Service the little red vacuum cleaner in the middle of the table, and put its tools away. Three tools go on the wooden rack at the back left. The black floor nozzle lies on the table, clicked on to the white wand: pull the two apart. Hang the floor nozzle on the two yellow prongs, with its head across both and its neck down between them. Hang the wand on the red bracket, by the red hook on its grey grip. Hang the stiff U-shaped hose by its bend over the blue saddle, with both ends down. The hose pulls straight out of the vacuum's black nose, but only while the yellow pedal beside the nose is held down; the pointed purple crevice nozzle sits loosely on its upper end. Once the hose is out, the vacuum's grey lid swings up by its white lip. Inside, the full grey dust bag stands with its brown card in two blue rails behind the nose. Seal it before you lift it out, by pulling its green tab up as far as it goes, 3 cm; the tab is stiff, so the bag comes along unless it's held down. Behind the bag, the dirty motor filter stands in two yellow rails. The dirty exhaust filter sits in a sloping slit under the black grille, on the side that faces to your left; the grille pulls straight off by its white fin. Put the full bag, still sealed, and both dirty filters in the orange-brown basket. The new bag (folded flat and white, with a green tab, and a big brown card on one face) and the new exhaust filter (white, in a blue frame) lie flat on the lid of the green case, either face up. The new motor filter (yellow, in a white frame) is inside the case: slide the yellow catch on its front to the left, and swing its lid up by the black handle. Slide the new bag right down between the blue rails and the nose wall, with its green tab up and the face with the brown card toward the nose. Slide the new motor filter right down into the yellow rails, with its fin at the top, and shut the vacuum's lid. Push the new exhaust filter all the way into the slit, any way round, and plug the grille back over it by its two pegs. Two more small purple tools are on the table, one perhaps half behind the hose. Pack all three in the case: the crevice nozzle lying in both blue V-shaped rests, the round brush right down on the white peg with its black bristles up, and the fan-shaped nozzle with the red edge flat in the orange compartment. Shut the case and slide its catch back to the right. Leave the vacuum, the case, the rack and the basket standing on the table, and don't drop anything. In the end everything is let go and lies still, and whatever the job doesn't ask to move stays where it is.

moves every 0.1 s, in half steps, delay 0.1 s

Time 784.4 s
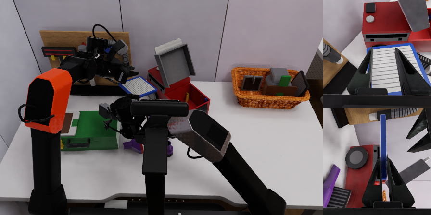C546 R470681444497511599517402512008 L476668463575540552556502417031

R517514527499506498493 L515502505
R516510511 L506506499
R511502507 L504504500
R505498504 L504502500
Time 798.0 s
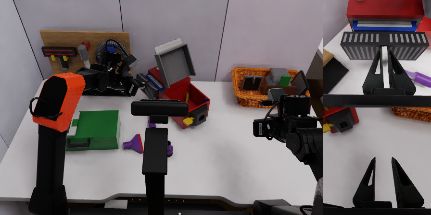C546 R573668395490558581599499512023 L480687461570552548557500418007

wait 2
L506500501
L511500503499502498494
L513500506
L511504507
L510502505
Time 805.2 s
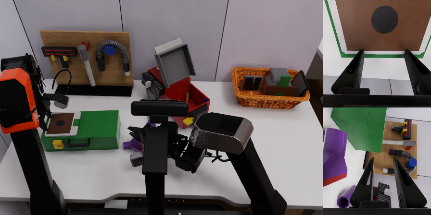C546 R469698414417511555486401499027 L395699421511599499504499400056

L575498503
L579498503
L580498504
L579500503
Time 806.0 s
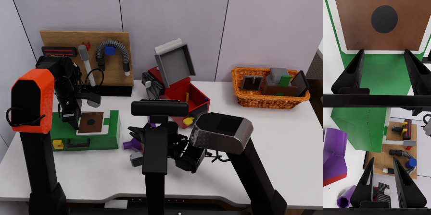C546 R469698414417511555486401499027 L426699422511599500504499400056

L578504504
L576504505
L541478505506504499500
L508452502514502496500
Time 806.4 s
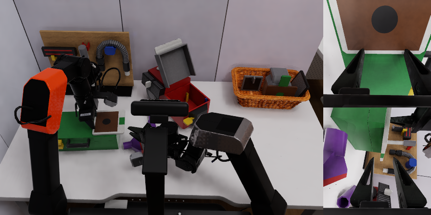C546 R469698414417511555486401499027 L437697423511599502503501400056

L490438499516500495500
L487434498517500494500
L494460501511500495500
L498484501
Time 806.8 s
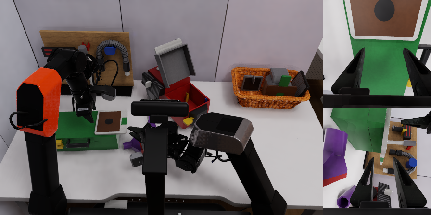C546 R469698414417511555486401499027 L435687423514598510503510401056

hold
hold
hold
R487500517
R476500536
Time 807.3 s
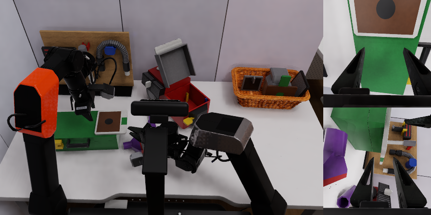C546 R468698414417511555486401499027 L435687423514598511503511401056

R470500540500502500500
R472504534
R470506521
R472504520
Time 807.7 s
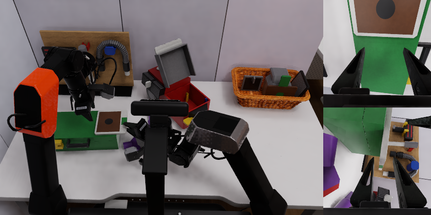C546 R463698420417511555486401499027 L435687423514598511503511401056

R481504512500500500487
R489504502500500500487
R496504498499500498478
R497500499500500500484
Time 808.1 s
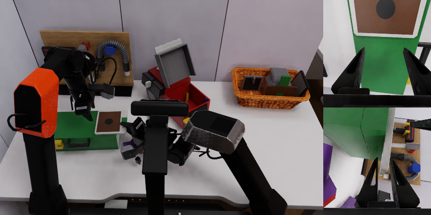C546 R461699422418512555486401499009 L435687423514598511503511401056

R498500501500500500492
R500506500499500498492
R500508500498500497493
R500484500500500500493
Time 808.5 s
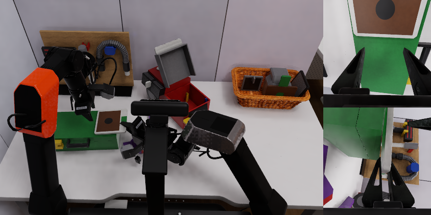C546 R461698422417510555487401499008 L435687423514598511503511401056

R500458500
R512450493
R523452484
R530456477
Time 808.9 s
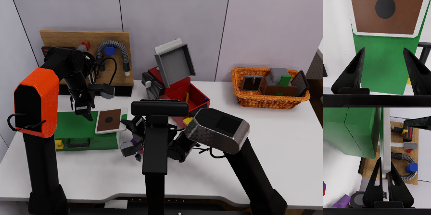C546 R463694421418513556484401500007 L435687423514598511503511401056

R533460473500498504494
R521468480
R508472490
R500480496
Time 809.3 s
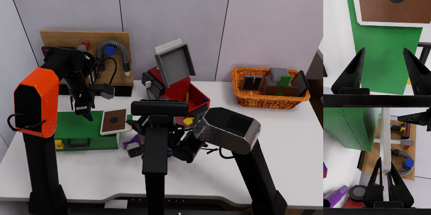C546 R467691418418513555484401500007 L435687423514598511503511401056

R500486496
R500488496
R498488497
R498490497
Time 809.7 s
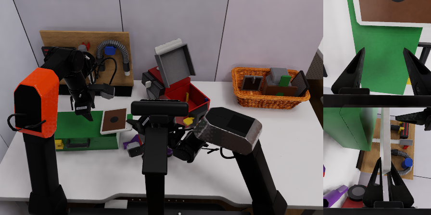C546 R467690418418513555485401500007 L435687423514598511503511401056

R499492498
R500496500
hold
hold
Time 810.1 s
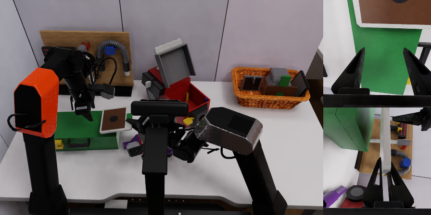C546 R467689417417512555486401500007 L435687423514598511503511401056

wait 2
R497488511479504511494 L505478481509500492491
R494476520458506524494 L510458463518502484491
R490458525447508533494 L511422442534502474480
R494450528442510536494 L512398429544502468484
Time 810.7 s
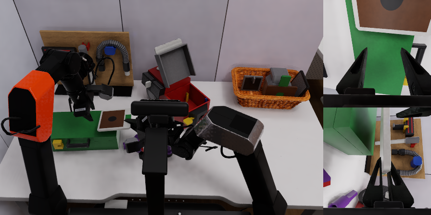C546 R465688418417516553499404527007 L436682418522596518503518402042

R497454525438512536494 L518392427551502461489
R498456523437512535494 L523394431555502459500
R499460522438512534494 L535422457555504459500
R499462522438512534494 L547446480554504462500
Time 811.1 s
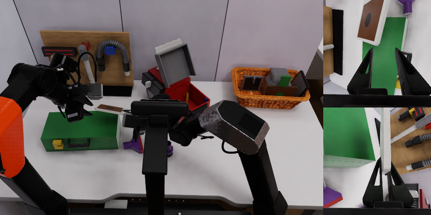C546 R464681422417520552525430567007 L442664408546575548512548413031

R501470521437514532494 L550474497547504466500
R503474520436514530494 L552486503540506470500
R504486518435514528494 L546492509534504472500
R504492521434516527494 L543492513533502473500
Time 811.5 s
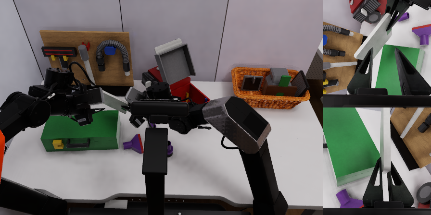C546 R463677424416526548543477587007 L452660411561547563523566429031

R504496518433518525494 L522496505521500485500
R505494516433518525494 L507500496507502496500
R507494515433518525494 L500498496
R509492515435520524494 L501496497
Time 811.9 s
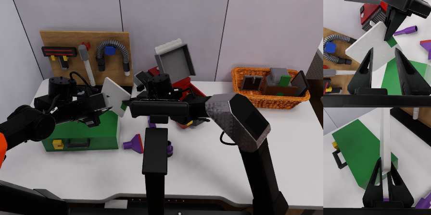C546 R464675425417533544554531579007 L455661411564539567527570434031

R511492514434520522494 L499496498
R512490511433520521494 L502494499
R515490512434522520494
R514488510434524520494
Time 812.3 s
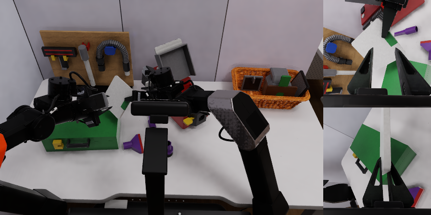C546 R466674426417541538555571544007 L455660411564538567527570434031

R514488508433524518494
R514488508433522518494
R517486508433524518494
R517488508434526515494
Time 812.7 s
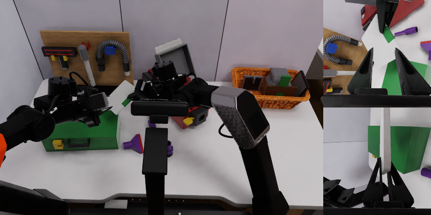C546 R468672426417547530547588493007 L455660411564538567527570434031

R518486506434524515494
R517486504434524515494
R518484503441522511494
R515480498450520510494
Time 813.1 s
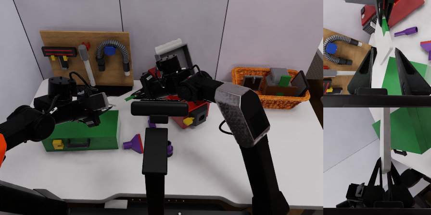C546 R471669426416551521533577445007 L455660411564538567527571434031

R509484499474512507494
R506492501494502501494
R505496504
R504496507
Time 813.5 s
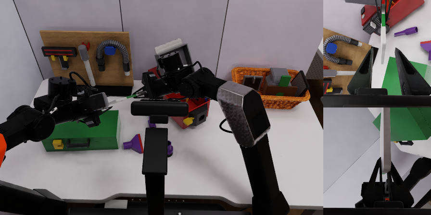C546 R472667425416551518528570434007 L455660411564538567527571434031

R504500507
R503500505
R502502503
R499500503
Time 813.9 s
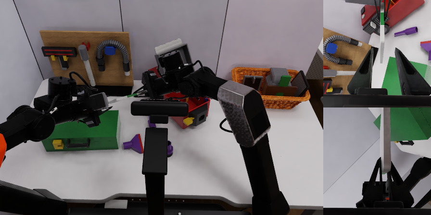C546 R472667425416551519528570434007 L455660411564538567527571434031

hold
hold
hold
hold
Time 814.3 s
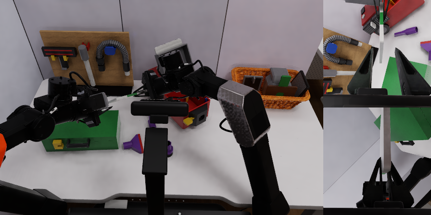C546 R472667426416551519528570435007 L455660411564538567527571434031

L512512516
L527524533497502499500
L536534539494502501500
L536540539492502503500
L531532530494502501500
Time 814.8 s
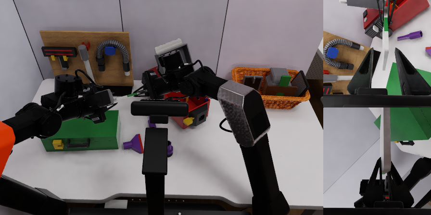C546 R472667426416551519528570435007 L460662417565536567527571435031

L523528526
L513516513496500500485
L504506502498500501485
L500500500500500500476
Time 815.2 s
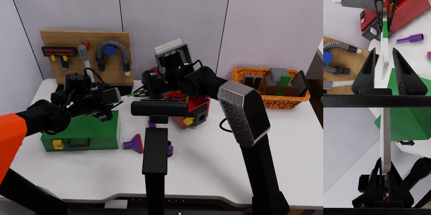C546 R472667426416551519528570435007 L463664420565537566527570434018

L500502500500500500483
L500504500500500500495
L500504500500500500495
L500502500500500500494
